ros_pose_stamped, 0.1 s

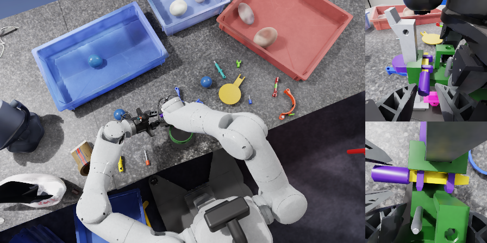R 467 -5 133, 15 1 -99, 10 -99 0, 54. L 506 45 157, 8 -86 -50, -100 -9 0, 24. Camera 191 77 1257, 22 -10 -97, -41 -91 0
right_pose: {position: {x: 0.4667, y: -0.0054, z: 0.1331}, orientation: {x: -0.996, y: -0.050, z: -0.076, w: 0.003}}
right_gripper: {position: 0.0540}
left_pose: {position: {x: 0.5063, y: 0.0449, z: 0.1574}, orientation: {x: 0.639, y: -0.583, z: 0.372, w: 0.337}}
left_gripper: {position: 0.0240}

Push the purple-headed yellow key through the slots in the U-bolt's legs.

right_pose: {position: {x: 0.4691, y: -0.0109, z: 0.1339}, orientation: {x: -0.996, y: -0.048, z: -0.077, w: 0.000}}
right_gripper: {position: 0.0591}
left_pose: {position: {x: 0.5071, y: 0.0476, z: 0.1562}, orientation: {x: 0.641, y: -0.582, z: 0.371, w: 0.335}}
left_gripper: {position: 0.0246}
